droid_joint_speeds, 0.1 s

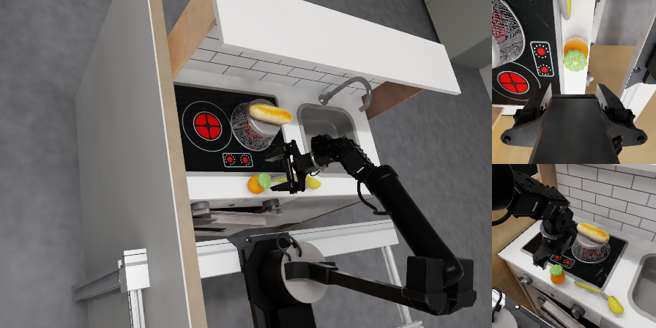R joints -8 -17 47 20 61 72, 195 17 99, 5 29 -96, -100 0 -5, 55. Camera 1 500 697, 28 -55 -79, -19 -84 52

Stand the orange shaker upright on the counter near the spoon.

[0.00, 0.01, -0.02, 0.00, 0.01, 0.00, 0.00]
